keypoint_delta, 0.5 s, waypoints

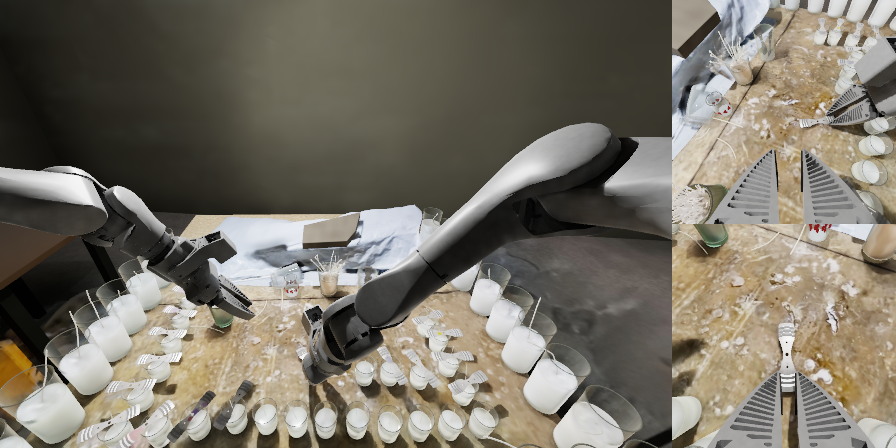R -45 649 400, -21 91 35, 85 0 52, 18. L -208 500 462, 46 86 21, 43 0 -91, 32. Base. Camera 678, 1 50 87, 100 -1 0

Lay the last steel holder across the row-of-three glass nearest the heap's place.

R500428500504501503496501498 L500500500502500496498500504 B500500500
